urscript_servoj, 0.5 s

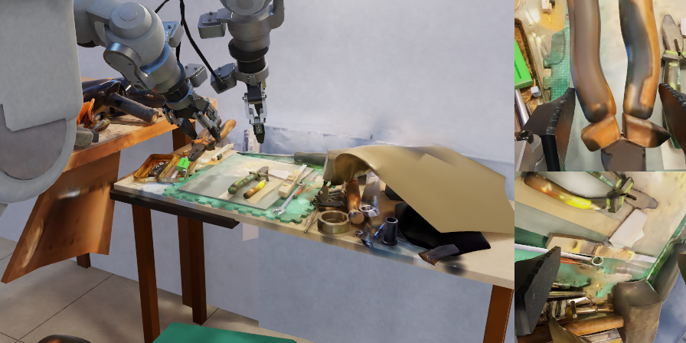R joints 47 72 -117 100 45 -28 -10, 520 -77 146, 41 9 -91, 80 44 41, 75. L joints -1 -61 73 -104 -109 -9 -71, 499 37 113, 62 -1 -79, 4 -100 4, 51. Camera -412 -573 474, 82 44 -37, 48 -88 0
servoj([0.8238, 1.2492, -2.0343, 1.7462, 0.7865, -0.4837, -0.1782]) # right
rq_move(65) # right
servoj([-0.0111, -1.0707, 1.2707, -1.8165, -1.8988, -0.1646, -1.2375]) # left
rq_move(125) # left

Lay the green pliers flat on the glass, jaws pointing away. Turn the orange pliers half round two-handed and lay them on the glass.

servoj([0.9277, 1.4641, -2.1915, 1.7025, 0.1140, -0.0935, -0.3823]) # right
rq_move(62) # right
servoj([0.0618, -1.1616, 1.4078, -1.8893, -1.6340, -0.3101, -1.3859]) # left
rq_move(232) # left
